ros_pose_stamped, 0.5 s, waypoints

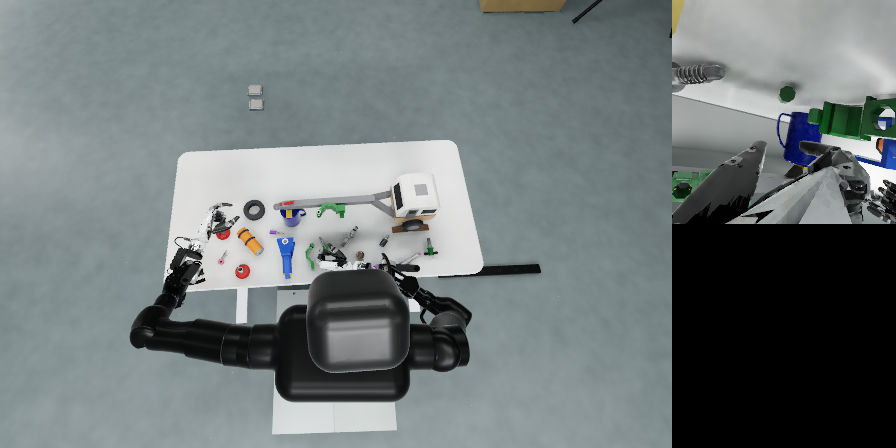R 337 53 55, 80 40 -44, -53 83 -20, 29, tips -17 118 199, -17 165 214, -29 117 165, -49 121 160, -70 124 156. L 435 365 162, 52 -85 -4, 85 52 -7, 46, tips 19 96 206, 20 173 209, 30 114 157, 51 119 153, 72 125 149. Camera 2 26 1207, 35 -1 -94, 0 -100 1
right_pose: {position: {x: 0.3369, y: 0.0525, z: 0.0547}, orientation: {x: -0.289, y: 0.798, z: 0.062, w: 0.525}}
right_gripper: {position: 0.0291}
right_thumb: {thumb_x: -0.0168, thumb_y: 0.1178, thumb_z: 0.1993}
right_index: {index_x: -0.0175, index_y: 0.1649, index_z: 0.2143}
right_middle: {middle_x: -0.0287, middle_y: 0.1172, middle_z: 0.1648}
right_ring: {ring_x: -0.0494, ring_y: 0.1211, ring_z: 0.1599}
right_little: {little_x: -0.0698, little_y: 0.1241, little_z: 0.1555}
left_pose: {position: {x: 0.4349, y: 0.3648, z: 0.1618}, orientation: {x: 0.331, y: 0.639, z: -0.359, w: 0.594}}
left_gripper: {position: 0.0465}
left_thumb: {thumb_x: 0.0187, thumb_y: 0.0963, thumb_z: 0.2064}
left_index: {index_x: 0.0203, index_y: 0.1726, index_z: 0.2086}
left_middle: {middle_x: 0.0301, middle_y: 0.1143, middle_z: 0.1574}
left_ring: {ring_x: 0.0510, ring_y: 0.1193, ring_z: 0.1530}
left_little: {little_x: 0.0717, little_y: 0.1246, little_z: 0.1488}

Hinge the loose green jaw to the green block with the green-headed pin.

right_pose: {position: {x: 0.3446, y: 0.0491, z: 0.0441}, orientation: {x: -0.211, y: 0.856, z: 0.095, w: 0.462}}
right_gripper: {position: 0.0266}
right_thumb: {thumb_x: -0.0168, thumb_y: 0.1175, thumb_z: 0.1994}
right_index: {index_x: -0.0175, index_y: 0.1652, index_z: 0.2143}
left_pose: {position: {x: 0.4350, y: 0.3650, z: 0.1619}, orientation: {x: 0.331, y: 0.639, z: -0.360, w: 0.594}}
left_gripper: {position: 0.0453}
left_thumb: {thumb_x: 0.0186, thumb_y: 0.0960, thumb_z: 0.2064}
left_index: {index_x: 0.0203, index_y: 0.1728, index_z: 0.2086}
